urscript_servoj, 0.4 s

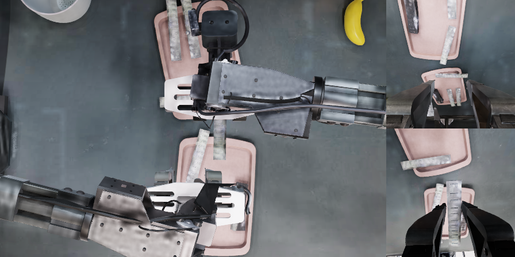R joints -7 18 -12 -1 84 82, 58 -30 161, 0 -3 -100, 0 -100 3, 19. L joints -13 23 -18 15 90 75, -48 17 174, 27 2 -96, -1 100 2, 46. Camera -8 -11 854, 5 3 -100, 2 -100 -3
servoj([-0.1272, 0.3184, -0.2050, -0.0124, 1.4733, 1.4328]) # right
rq_move(178) # right
servoj([-0.2256, 0.3981, -0.3222, 0.2697, 1.5741, 1.3025]) # left
rq_move(67) # left

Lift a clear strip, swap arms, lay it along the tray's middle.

servoj([-0.1488, 0.3070, -0.2373, -0.0148, 1.4902, 1.4194]) # right
rq_move(230) # right
servoj([-0.1732, 0.5539, -0.5861, 0.2759, 1.6504, 1.3769]) # left
rq_move(66) # left
